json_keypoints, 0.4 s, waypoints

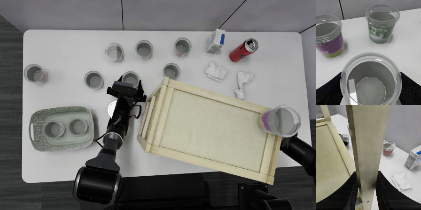R 321 -168 274, 63 65 -42, 72 -69 0, 21. L 473 191 54, 81 -20 -56, -24 -97 0, 64. Camera 307 189 935, 8 -11 -99, -2 -99 11
{"right": {"points": [245.4, -246.1, 324.7, 305.9, -153.4, 273.9, 335.5, -181.9, 273.9]}, "left": {"points": [375.9, 214.6, 120.6, 462.9, 150.4, 53.8, 482.8, 232.0, 53.9]}}

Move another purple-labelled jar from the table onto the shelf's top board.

{"right": {"points": [245.2, -246.1, 324.7, 307.4, -155.2, 273.9, 333.5, -180.2, 273.9]}, "left": {"points": [353.4, 239.8, 272.9, 444.6, 185.2, 206.2, 459.8, 257.2, 208.6]}}
